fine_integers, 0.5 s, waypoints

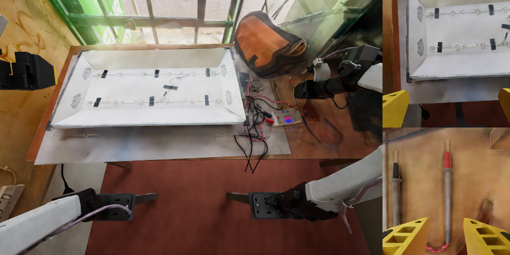R 415 -456 46, 45 1 -89, 1 -100 0, 37. L 271 347 311, 49 1 -87, 0 -100 -1, 94. Camera 52 4 561, 38 0 -93, -1 -100 0
41453,-45594,4591,-30493,-157,-7302,3684,27113,34730,31060,-30334,3,-7940,9400

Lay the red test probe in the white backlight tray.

42818,-45723,1558,-30468,-154,-7334,3613,27114,34729,31061,-30334,3,-7941,9400
